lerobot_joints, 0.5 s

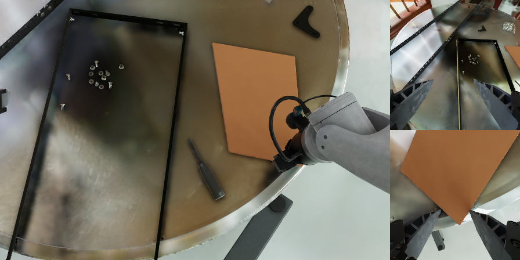R joints -61 -26 25 -102 86 51 -26, 338 -258 15, 16 6 -98, 38 -93 0, 56. L joints 69 -16 -60 -110 -91 52 20, 460 297 217, 54 -16 -82, -26 -97 1, 83. Camera 91 -14 874, 36 -5 -93, -14 -99 0
{"right_j1.pos": -60.9, "right_j2.pos": -25.9, "right_j3.pos": 24.6, "right_j4.pos": -102.3, "right_j5.pos": 86.2, "right_j6.pos": 51.1, "right_j7.pos": -25.7, "right_grip.pos": 68, "left_j1.pos": 68.6, "left_j2.pos": -15.7, "left_j3.pos": -60.0, "left_j4.pos": -110.3, "left_j5.pos": -90.9, "left_j6.pos": 51.6, "left_j7.pos": 20.0, "left_grip.pos": 100}

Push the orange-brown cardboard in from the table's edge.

{"right_j1.pos": -54.8, "right_j2.pos": -26.7, "right_j3.pos": 18.4, "right_j4.pos": -100.5, "right_j5.pos": 88.2, "right_j6.pos": 50.1, "right_j7.pos": -25.5, "right_grip.pos": 68, "left_j1.pos": 68.6, "left_j2.pos": -15.7, "left_j3.pos": -60.0, "left_j4.pos": -110.3, "left_j5.pos": -90.9, "left_j6.pos": 51.6, "left_j7.pos": 20.0, "left_grip.pos": 100}
